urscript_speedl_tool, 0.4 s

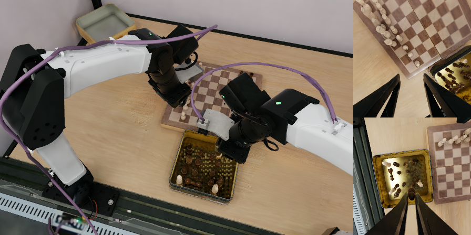R 115 599 280, -29 94 15, 41 -1 91, 13. L 2 609 436, 22 96 17, 65 -1 -76, 41. Camera 725, 0 85 52, 100 0 0

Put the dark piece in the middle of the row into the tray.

speedl(in_tool([0.008, -0.048, 0.062, 0.01, 0.00, -0.03]), a=5) # right
rq_move(255) # right
speedl(in_tool([0.093, -0.066, 0.051, 0.02, -0.01, -0.04]), a=5) # left
rq_move(132) # left
